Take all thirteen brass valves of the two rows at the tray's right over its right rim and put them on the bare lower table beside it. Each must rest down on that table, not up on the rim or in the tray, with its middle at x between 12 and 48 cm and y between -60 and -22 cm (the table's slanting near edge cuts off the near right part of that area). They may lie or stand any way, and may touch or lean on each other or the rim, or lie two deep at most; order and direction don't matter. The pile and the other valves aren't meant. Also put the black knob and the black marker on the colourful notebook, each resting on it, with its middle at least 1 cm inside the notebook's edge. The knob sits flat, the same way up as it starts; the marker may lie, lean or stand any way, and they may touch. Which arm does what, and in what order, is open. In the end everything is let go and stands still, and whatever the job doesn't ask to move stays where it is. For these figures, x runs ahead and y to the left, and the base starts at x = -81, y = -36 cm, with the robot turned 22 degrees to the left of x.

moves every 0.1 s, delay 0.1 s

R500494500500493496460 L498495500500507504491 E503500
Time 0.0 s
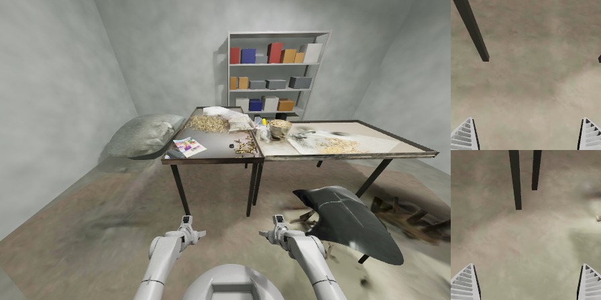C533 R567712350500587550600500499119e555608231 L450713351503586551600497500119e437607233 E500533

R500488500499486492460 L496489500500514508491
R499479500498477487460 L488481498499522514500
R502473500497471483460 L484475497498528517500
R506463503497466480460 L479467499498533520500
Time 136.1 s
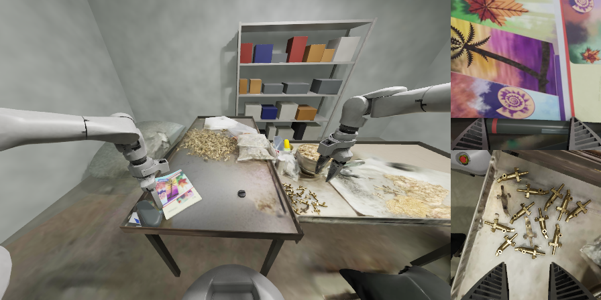C533 R618616368501600499471501596049e623514285 L412639354500600499563499423095e392505291 E500533

L501495499
L501489499
L501480500
L500475501
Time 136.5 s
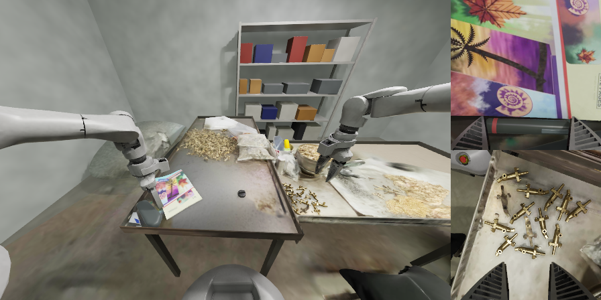C533 R618616368501600499471501596049e623514285 L413635353501600499563498423095e392503290 E500533

L500476504e506483498
L501481505e508483501
L503486509
L501494506
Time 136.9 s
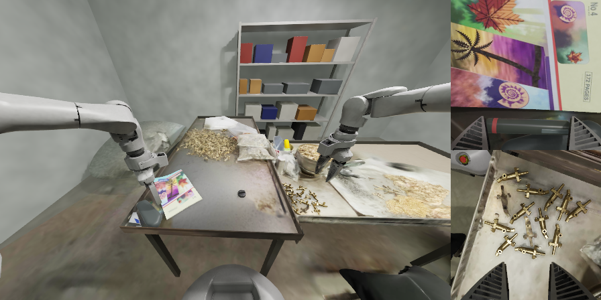C533 R618616368501600499471501596049e623514285 L413628354500600499563499423095e394499290 E500533

hold
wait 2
L507496506
L513494510
L519502515
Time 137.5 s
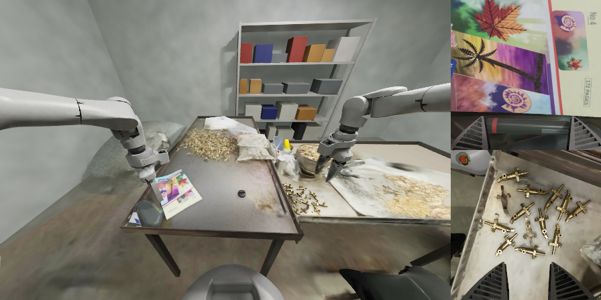C533 R618616368501600499471501596049e623514285 L416626357501600500563499423095e396498292 E500533

L523511517
L516522511e521506524
L508528504e516508519
L504521504
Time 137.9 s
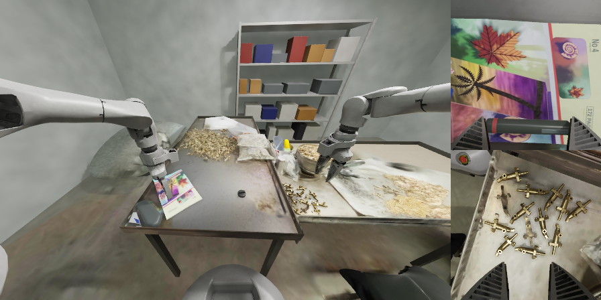C533 R618616368501600499471501596049e623514285 L423632362500600500564500423095e402499299 E500533

L502517501
L501511499499500500517
L501507499499500500517
L502503499500500500513
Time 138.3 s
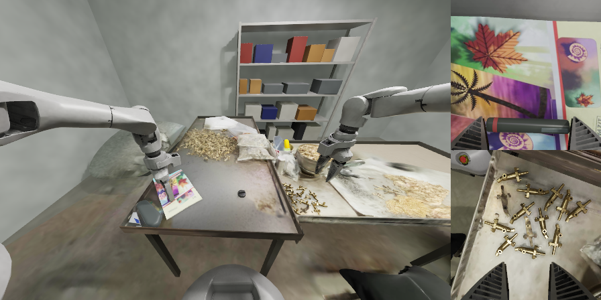C533 R618616368501600499471501596049e623514285 L423637362500600499563499423108e404501301 E500533

L502502499
hold
hold
hold
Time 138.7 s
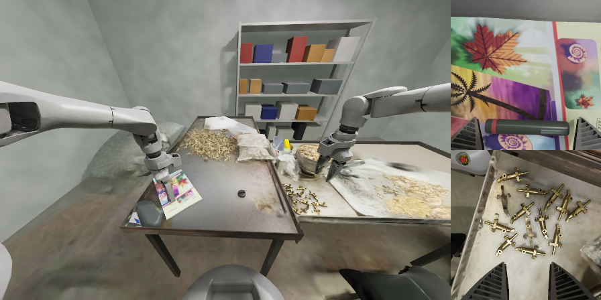C533 R618616368501600499471501596049e623514285 L424637362500600499563499423110e404500301 E500533

L504490499
L508479500
L523471501500502499500
L538469500500504499500
L551475499500505500460
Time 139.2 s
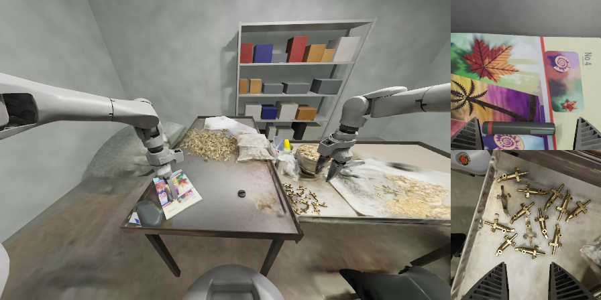C533 R618616368501600499471501596049e623514285 L433627362502600499562498421110e408497302 E500533

L556482500500506501460e535483515
L559491497499507501471e541486518
L562491504501508501495
L563496502501508501500
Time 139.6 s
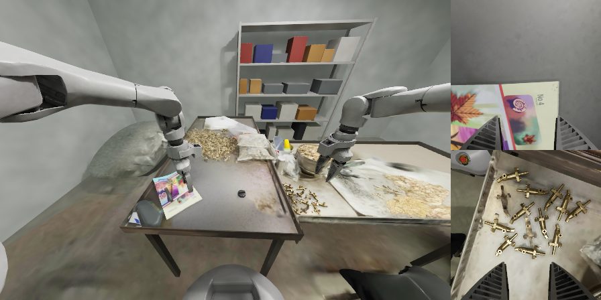C533 R618616368501600499471501596049e623514285 L458621362502600499555498416060e421492307 E500533

L561502498500508502500
L562504497499507501500
L563506497499507501500e557500510
L562508497500507501500e560501506
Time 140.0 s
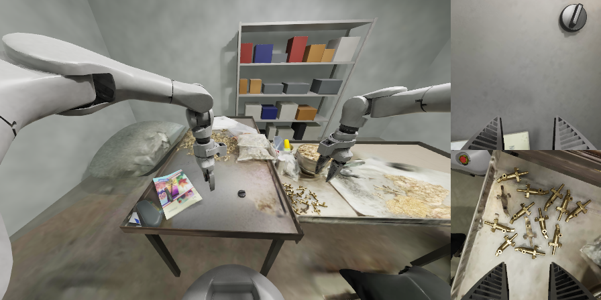C533 R618616368501600499471501596049e623514285 L483623361501600498547498412060e439493313 E500533

L565506500501508500500
L555507500501508500500
L545509498500508500500
L531508499500506501500e537504494
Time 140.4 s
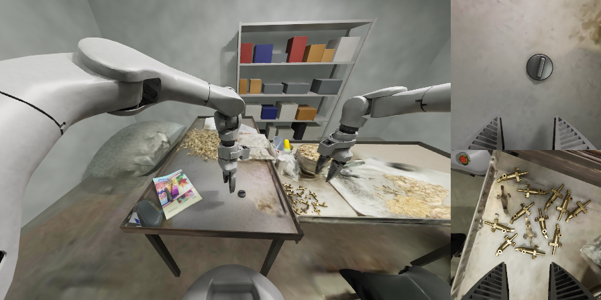C533 R618616368501600499471501596049e623514285 L505625361501600499538499407060e458495314 E500533

L522506499500504501500e531500493
L512500501
L505498501
hold
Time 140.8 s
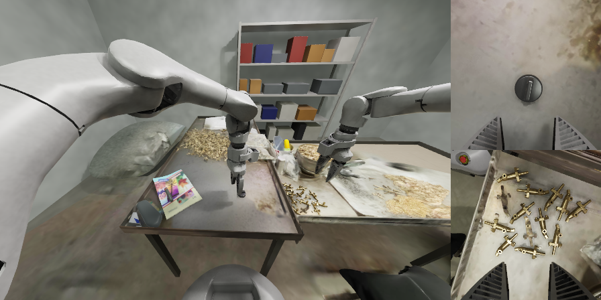C533 R618616368501600499471501596049e623514285 L510626361500600499535499406060e467496312 E500533

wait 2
L507501503
L513502504
L516512505
L517520505
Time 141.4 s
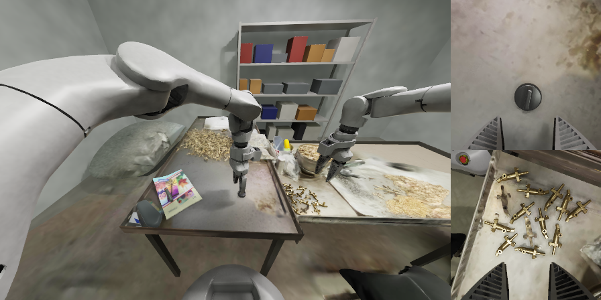C533 R618616368501600499471501596049e623514285 L515627363501600499535499406060e471499312 E500533

L512524502
L507525500
L502522500
L500518501
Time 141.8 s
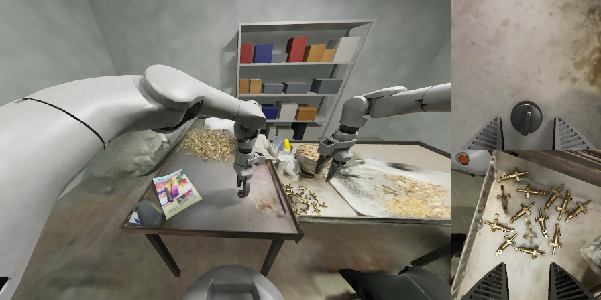C533 R618616368501600499471501596049e623514285 L519636363500600498535498406060e477505312 E500533

L499512502
L498508502
L498504502501501500466
L498502502501501500465
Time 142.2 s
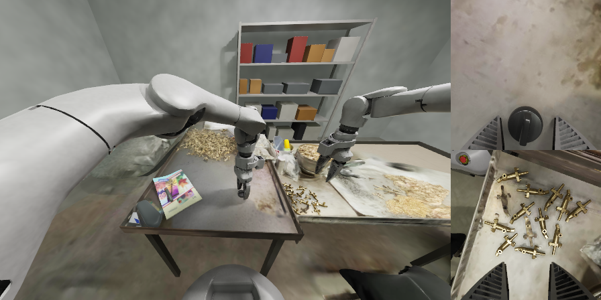C533 R618616368501600499471501596049e623514285 L518639363500600499534499406041e477507312 E500533

L499501501500500500485e502498498
L499501501500500500487e504498498
L499500501501501500487
L499500501501501500487
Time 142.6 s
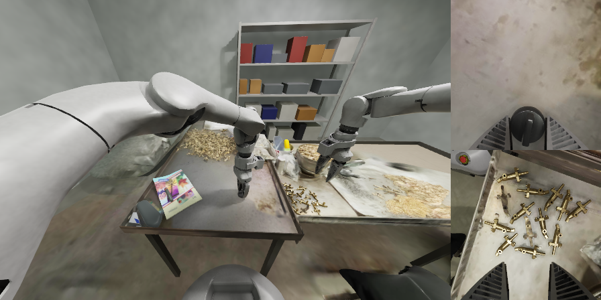C533 R618615368501600499471501596049e623514285 L518639364501600499534499406040e477507312 E500533

L499495501
L500489501
L499480500
L498474499
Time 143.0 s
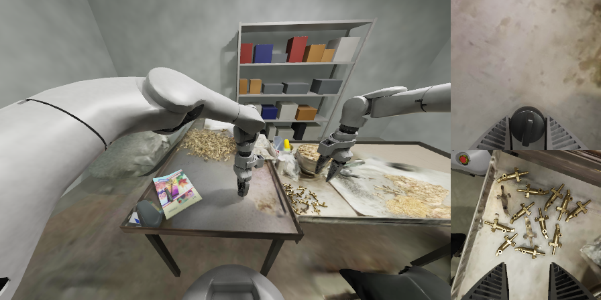C533 R618616368501600499471501596049e623514285 L518635364501600500533499406040e476504312 E500533

L496476500
L495481500
L496490499
L499496499
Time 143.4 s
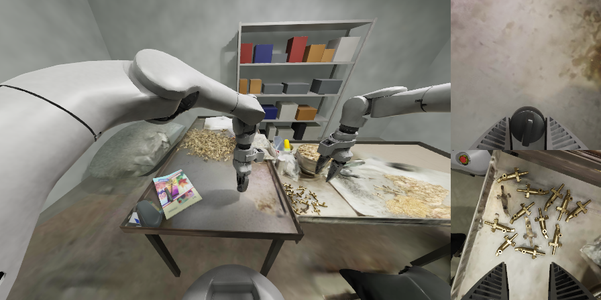C533 R618616368501600499471501596049e623514285 L517628364501600500534500406040e475499311 E500533

L500499498
hold
hold
hold
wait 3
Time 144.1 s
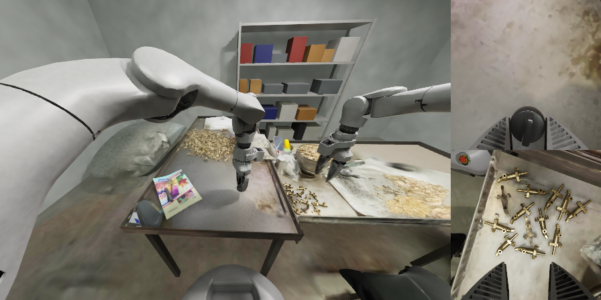C533 R618616368501600499471501596049e623514285 L517628364501600499534499406040e473498311 E500533

hold
L488499501
L476498503
L461497508
L449496510
L439496513
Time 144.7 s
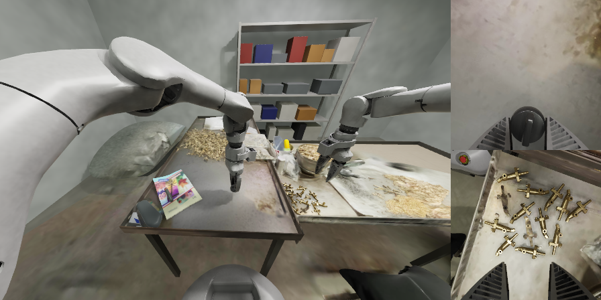C533 R618616368501600499471501596049e623514285 L503627364501600498534498406040e463494312 E500533

L435496513
L435497511
L435498511
L436500511
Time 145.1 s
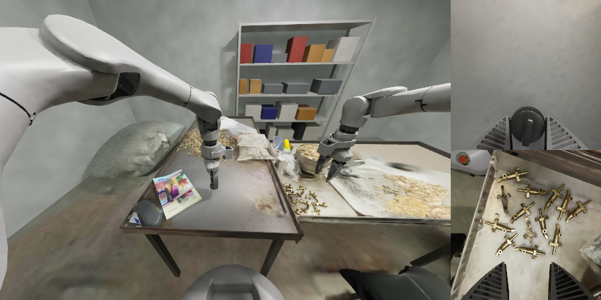C533 R618616368501600499471501596049e623514285 L476627368500600499534499406040e445490312 E500533

L436502510e454503496
L437507510e454509496
L436512507
L448517504
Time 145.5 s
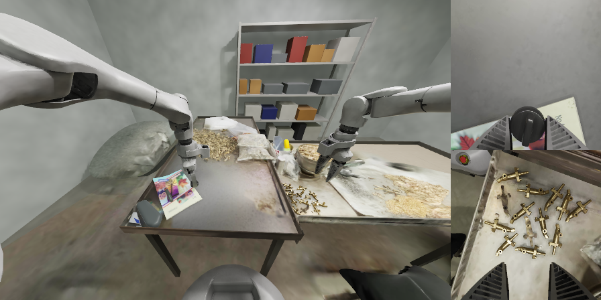C533 R618616368501600499471501596049e623514285 L449629371500600499534499406040e430491310 E500533

L462517505
L477518504
L486518501
L493513501499500501518
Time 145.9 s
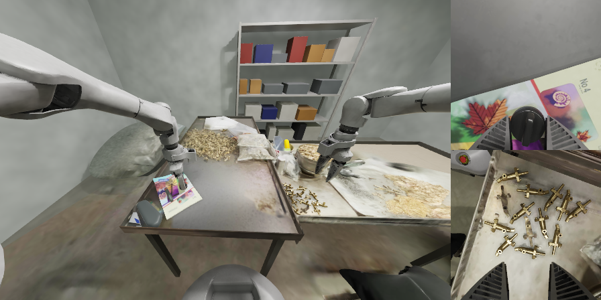C533 R618616368501600499471501596049e623514285 L439635373501600499534499406040e423494310 E500533

L495509502500500501518
L497506500500501501514e496506501
L498504500e495505500
L497504498
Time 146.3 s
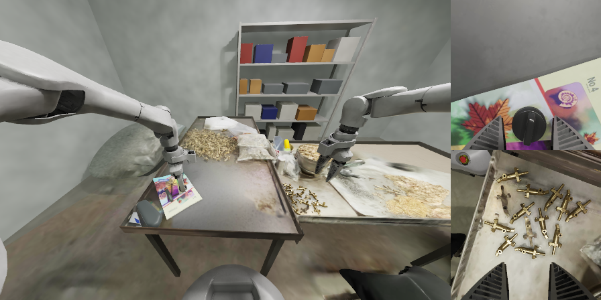C533 R618616368501600499471501596049e623514285 L439637373501600499534499406056e423496311 E500533

L497503499
L497502500
L497501500
L498501500
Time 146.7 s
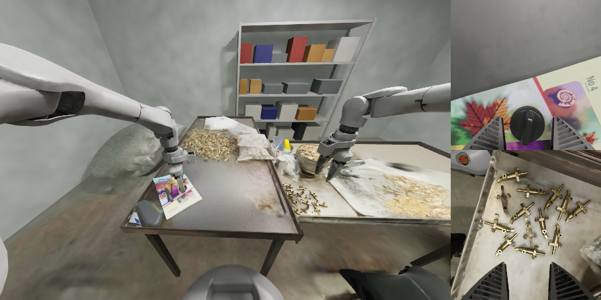C533 R618616368501600499471501596049e623514285 L438637373501600499534499406056e422497311 E500533

hold
L499501500
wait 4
L499491500
L499482500
L496466501
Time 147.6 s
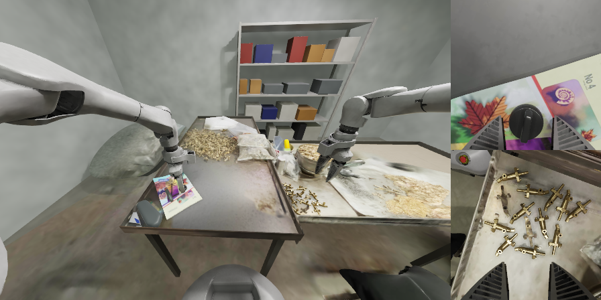C533 R618616368501600499471501596049e623514285 L439634373500600498534498406056e422494309 E500533

L493456500
L489453500
L486455499e485479480
L487467500e486486484
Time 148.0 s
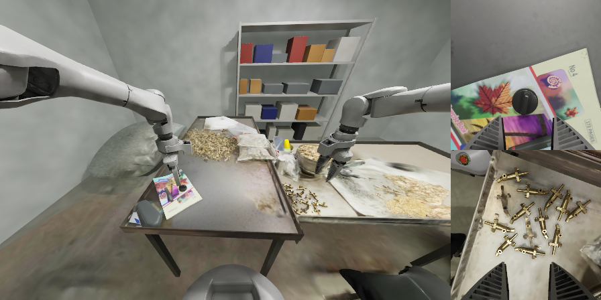C533 R618616368501600499471501596049e623514285 L435618371500600498533498406056e420487304 E500533

L490479499
L494490499
L499495501
L500499500
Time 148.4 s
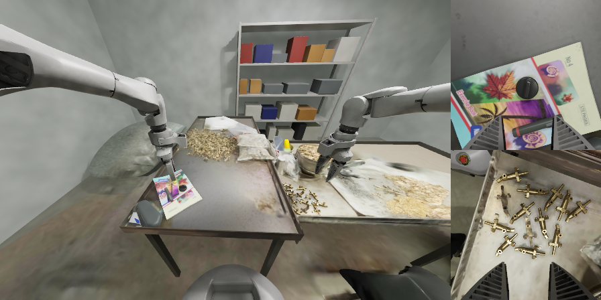C533 R618616368501600499471501596049e623514285 L432613371500600499534499406056e417484301 E500533

hold
hold
L499499501
L499499501
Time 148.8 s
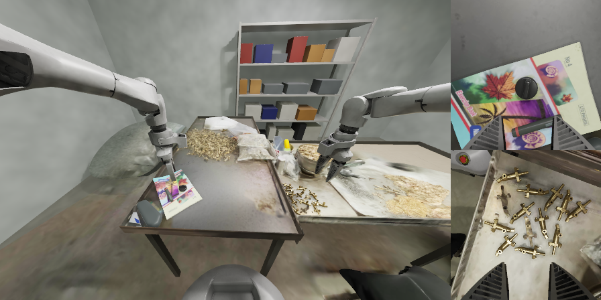C533 R618616368501600499471501596049e623514285 L432613371500600499534499406056e417484301 E500533

hold
hold
hold
hold
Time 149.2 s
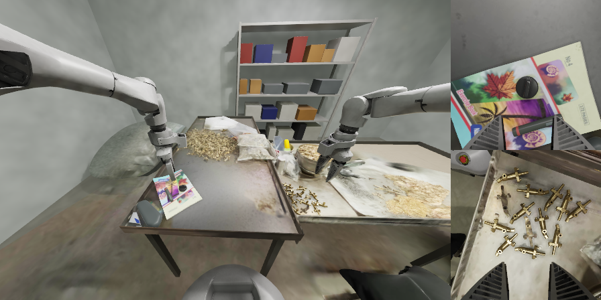C533 R618616368501600499471501596049e623514285 L432613371500600499534499406056e417483300 E500533

hold
hold
hold
hold
